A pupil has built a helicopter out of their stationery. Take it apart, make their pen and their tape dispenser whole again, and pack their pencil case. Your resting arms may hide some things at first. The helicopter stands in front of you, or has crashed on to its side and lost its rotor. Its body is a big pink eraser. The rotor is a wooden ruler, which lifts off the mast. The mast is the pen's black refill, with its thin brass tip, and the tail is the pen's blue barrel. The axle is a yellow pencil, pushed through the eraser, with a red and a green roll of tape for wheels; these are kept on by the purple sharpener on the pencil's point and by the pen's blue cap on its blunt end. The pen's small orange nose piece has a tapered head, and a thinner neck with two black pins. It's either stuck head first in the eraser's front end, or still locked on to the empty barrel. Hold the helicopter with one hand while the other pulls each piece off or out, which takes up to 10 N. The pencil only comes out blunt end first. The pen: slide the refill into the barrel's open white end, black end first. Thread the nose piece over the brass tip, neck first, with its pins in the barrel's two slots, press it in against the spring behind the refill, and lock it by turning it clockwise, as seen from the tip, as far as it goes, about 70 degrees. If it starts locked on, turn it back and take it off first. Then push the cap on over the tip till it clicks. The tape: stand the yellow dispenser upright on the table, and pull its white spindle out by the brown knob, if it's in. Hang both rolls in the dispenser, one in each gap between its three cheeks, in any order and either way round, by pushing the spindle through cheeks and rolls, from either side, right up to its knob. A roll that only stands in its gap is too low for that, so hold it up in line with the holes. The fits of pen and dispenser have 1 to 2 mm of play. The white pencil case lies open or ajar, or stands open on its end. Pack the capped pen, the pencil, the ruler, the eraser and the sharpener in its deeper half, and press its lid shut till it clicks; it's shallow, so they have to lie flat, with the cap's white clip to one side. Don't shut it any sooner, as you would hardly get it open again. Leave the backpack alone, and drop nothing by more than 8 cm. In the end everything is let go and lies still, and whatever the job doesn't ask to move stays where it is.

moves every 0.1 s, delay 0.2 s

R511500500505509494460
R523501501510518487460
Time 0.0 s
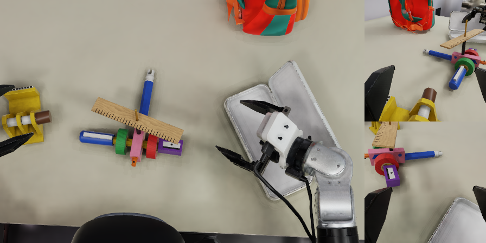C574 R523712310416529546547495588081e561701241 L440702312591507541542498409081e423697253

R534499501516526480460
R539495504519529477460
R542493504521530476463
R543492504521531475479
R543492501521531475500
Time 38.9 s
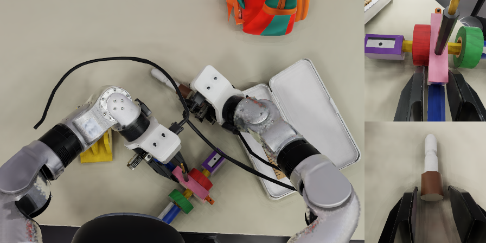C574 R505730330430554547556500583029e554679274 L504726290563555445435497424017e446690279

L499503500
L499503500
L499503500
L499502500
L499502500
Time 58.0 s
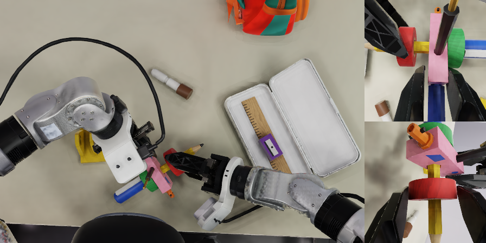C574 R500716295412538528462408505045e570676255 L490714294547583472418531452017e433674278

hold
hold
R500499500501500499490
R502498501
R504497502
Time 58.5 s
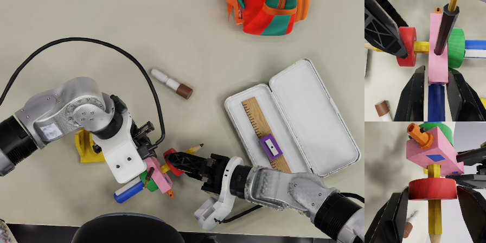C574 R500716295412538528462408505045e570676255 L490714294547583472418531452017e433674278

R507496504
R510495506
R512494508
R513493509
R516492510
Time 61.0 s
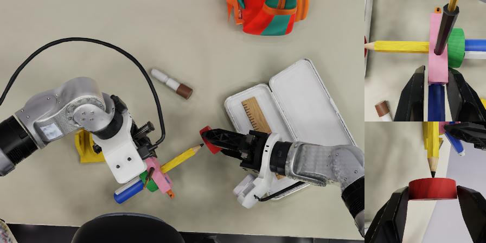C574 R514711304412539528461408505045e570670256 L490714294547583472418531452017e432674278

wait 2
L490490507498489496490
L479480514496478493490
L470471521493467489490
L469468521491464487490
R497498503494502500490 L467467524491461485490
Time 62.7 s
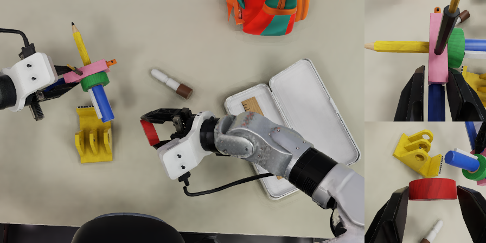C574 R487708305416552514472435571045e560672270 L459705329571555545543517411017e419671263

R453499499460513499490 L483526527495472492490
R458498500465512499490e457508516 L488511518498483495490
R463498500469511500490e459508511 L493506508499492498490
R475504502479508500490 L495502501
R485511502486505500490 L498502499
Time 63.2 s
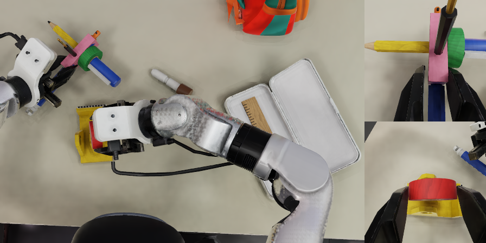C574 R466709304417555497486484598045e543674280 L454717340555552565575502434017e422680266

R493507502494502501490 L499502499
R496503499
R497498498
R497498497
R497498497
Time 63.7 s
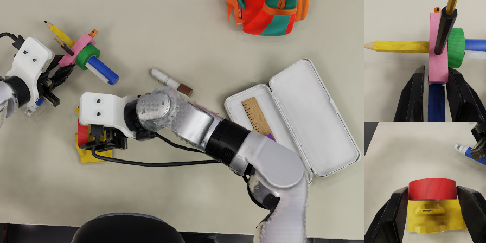C574 R462712305417555495493500600045e536677282 L453718340554553566576502436017e422680266

R497497497
R497498498
R498498498
R498499499
hold
hold
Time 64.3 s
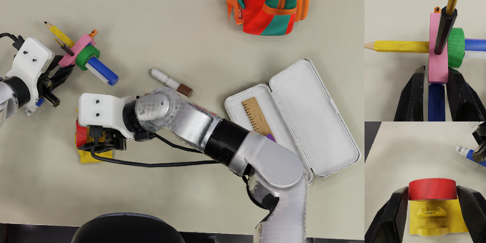C574 R461712304416554493493501600045e535677282 L453718340554553566576502436017e422680266

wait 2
R501502501500499501490
R501504501499499503490
R503506502
R504507501
R505506501
R506506501
R506506501
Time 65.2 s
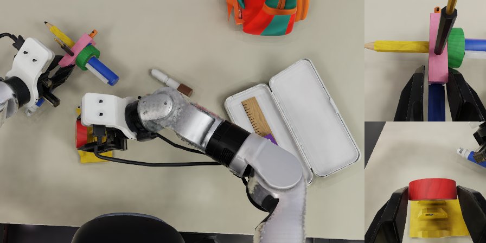C574 R461713304414550492492502600045e536679281 L453718340554553566576502436017e422680266

R506506501
R504507500
R503508500501500497490
R501511500501500494490
R499513500501500491490
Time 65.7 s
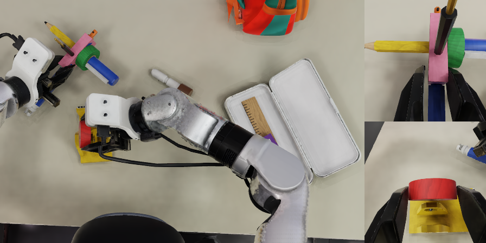C574 R462714305414550492492502600045e536679281 L453718340554553566576502436017e422680266

R499515501502500487490
R500516501503500485490
R501519501502500485490
R502520501502500487490
R503517503502501490490
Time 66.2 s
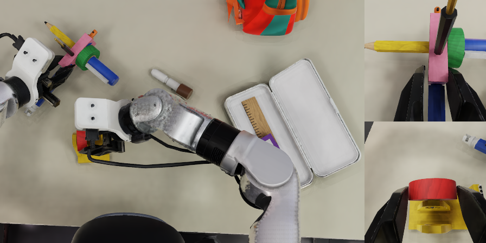C574 R460718304421561492491502600045e532678282 L453718340554553566576502436017e422680266

R505512503502501493490
R504510503501501495490
R504510503501500496490
R503512503502500496490
R503509502502500497490
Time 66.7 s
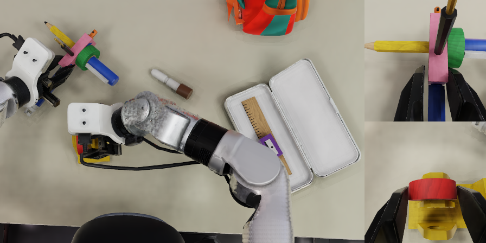C574 R460722304427568492491502600045e528677282 L453718340554553566576502436017e422680266

R503508501
R503508501
R503507501501500498522
R503506501501500498522
R503505501501500498519
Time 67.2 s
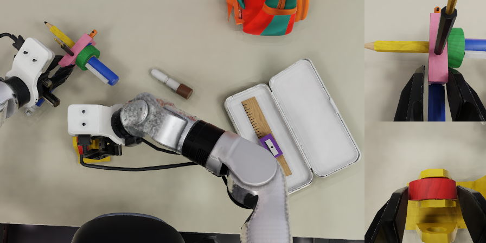C574 R460725304428569493491501600046e528678282 L453718340554553566576502436017e422680266

R503505501
R502505501
R503504501
R502503501
R502502500
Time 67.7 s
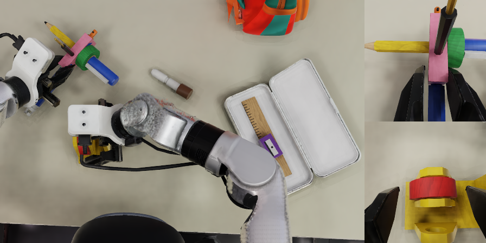C574 R461725304429570493491501600066e527678282 L453718340554553566576502436017e422680266

R501501501
R501501500
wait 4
R507485501499501500500 L510484493501499499490
R515471502499502500500 L520467485501497497490
R536466501495511503500 L532451476502496495490
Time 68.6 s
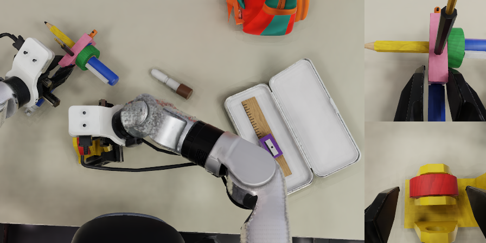C574 R461726304430571493491501600066e529678282 L453717340554553566577503436017e421679265

R550469497492519507500 L542446471501497493490
R563474495490525509500 L550452465502497493490
R562476491489524509500 L555461460502497493490
R561475491490523510477 L556493458502497494490
R561474493490524510477 L553520458502496494490
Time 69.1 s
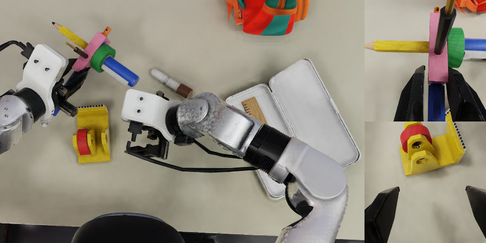C574 R485716306427568508518508598066e550673276 L466698329551547572581501442017e417673260

R555476494492522509486 L546538465502495494490
R548476495493520509500e529487459 L539541470504496495490
R523488499496513508500e514498477 L529537478504496497490e518550498
R503497503498507506500 L524533481504497498490e518544494
R493499504500502504500 L515517489504499499490
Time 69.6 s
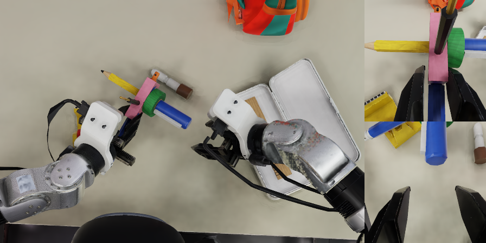C574 R512709303427564526550523584043e569668259 L486709313550541576585495447017e420684261

R497499503 L506506496504500501490
R500498502 L503502497
R500498502 L503503496
R500498502 L504503496
R500498502 L504502496
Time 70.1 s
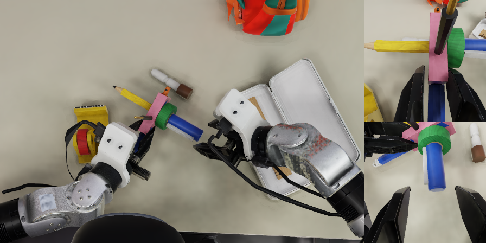C574 R511709303426561527551525582043e570669257 L489714310548537579586497449017e424693259

R499498501 L503502496
L502501497
L502500498
hold
hold
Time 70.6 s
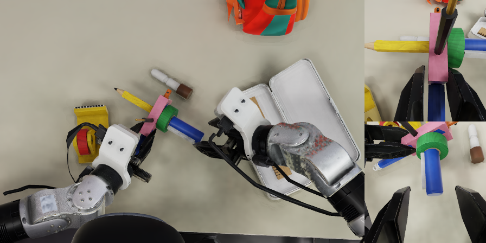C574 R512709304426561528552526581043e570670257 L490715309549538579586496449017e424694259

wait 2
R493507502501499501500
R485514504503499503500
R484517506504499503500
R488516507505500501500
R493510506504499500500
R496507503
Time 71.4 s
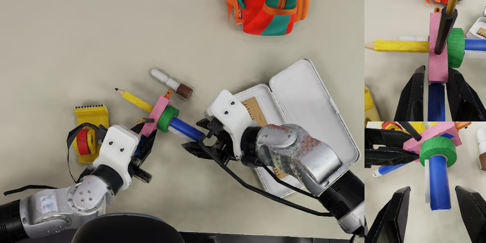C574 R506712305422556528550527582043e569674259 L490715309549538579586496448017e424694259

R500505502502500499460
R500503500501500499460
R501502500501500499470
R501502500501499498474
R500502500501499498474
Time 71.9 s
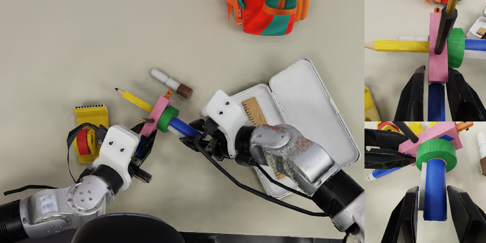C574 R505714306422555529549526583026e568676260 L490715309549538579586496448017e424694259

R501502500501500498474
hold
hold
hold
hold
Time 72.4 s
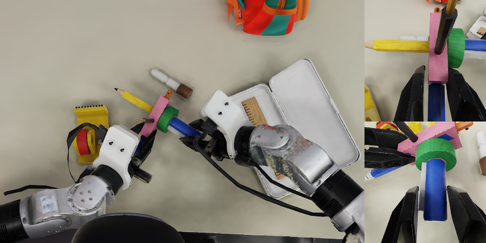C574 R505715306422555530550525583026e568676260 L490715309549538579586497449017e424694259

R500501500
R500503500500501500490
R502503499
R504502497
R508502495
R511502494
R513501493 L498500501
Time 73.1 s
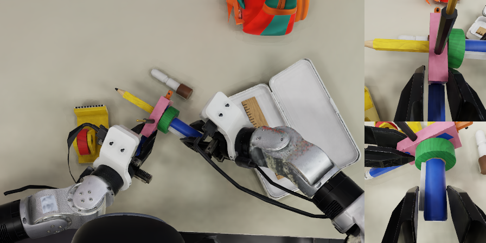C574 R505715306423555531550524583026e568676259 L491715309550538578585496448017e424694259

R514501492 L498500501
R510501494 L498500501
R508501495
R506500496
R508500495
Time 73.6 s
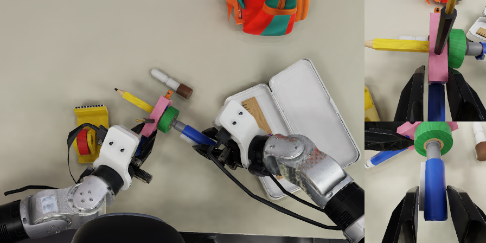C574 R510715303423556531551524583025e571674255 L490715309549538579586496449017e424694259

R507499495
R506498497
R506498497
R504498498
R502498499
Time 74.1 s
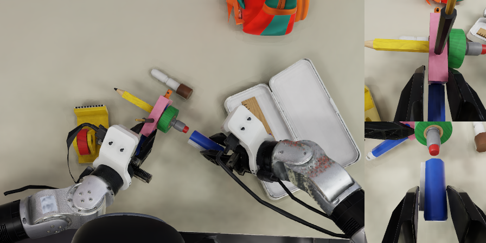C574 R514716301423556530551524583025e572672252 L490715309549537579586496449017e424694259

R499498500
hold
hold
R500503502502496501490 L495487509497505502490
R499507503504491500490 L491472518495511505490
R485513508508480498490 L485458527491516507490
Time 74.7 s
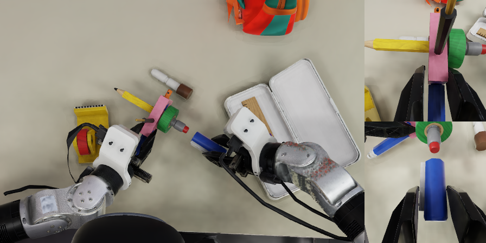C574 R514716300423556530550524583025e572673253 L490714310550538578585497448017e424692260

R470517510510472496490 L486454528488519506490
R459514504512467495490 L476471528487520507490
R460513496512468494490 L468489526486520507490
R465512491511471494490 L466521515488518508490
R469514491510474495490 L470540505490516508490
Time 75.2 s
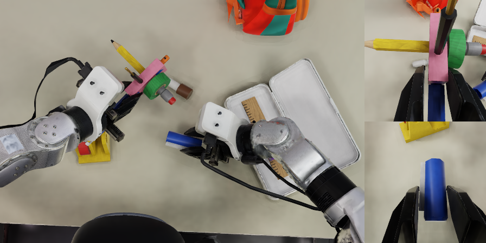C574 R502720303417555508517511598025e565680262 L484698321564551558568500426017e421675266

R484520495507485497490 L480545496493514507490
R493525498503493499490 L486536498496512505490
R499521500 L492519500498507503490
R499516500 L496506502
R499508500501499500514 L499498502
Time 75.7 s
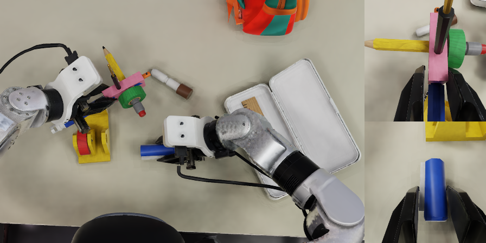C574 R493727300419558492491501600025e557684269 L474713323568564536550495414017e422675267

R498504499501499500513 L501496503
R498501498500499500511 L501496503
R498500498 L501496503
R497500498 L501496503
R497500498 L501497502
